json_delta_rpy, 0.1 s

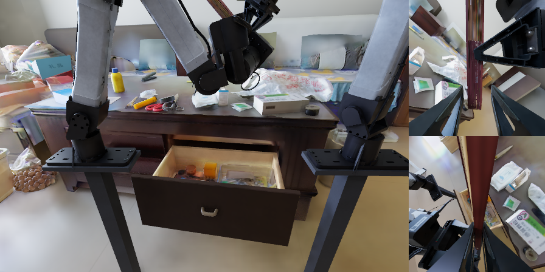R 243 -75 799, 12 52 -84, 85 -49 -19, 16. L 209 -100 752, 93 -34 13, -31 -57 76, 48. Camera -408 1 801, 89 7 -45, 6 -100 -3

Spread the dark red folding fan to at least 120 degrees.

{"right": {"grip": 0.00}, "left": {"position": {"x": -0.3, "y": 0.0, "z": 0.1}, "rotation": {"roll": 0.3, "pitch": 0.1, "yaw": 0.0}}}
